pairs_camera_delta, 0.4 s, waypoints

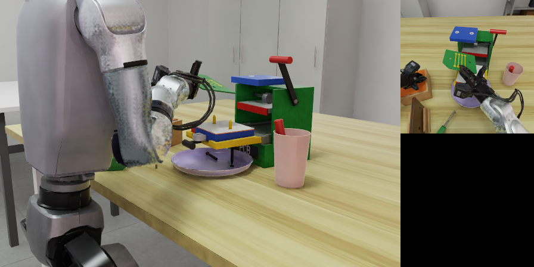R -17 -122 916, 25 -25 94, -31 89 32, 3. L -100 -51 1108, 69 63 35, -15 -34 93, 23. Camera 291, 0 -97 -22

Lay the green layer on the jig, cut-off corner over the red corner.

R: position x=+33 y=+15 z=-10 rotation rx=-9.2 ry=+15.2 rz=-13.5 grip=-3 | L: position x=+0 y=+0 z=+0 grip=+1
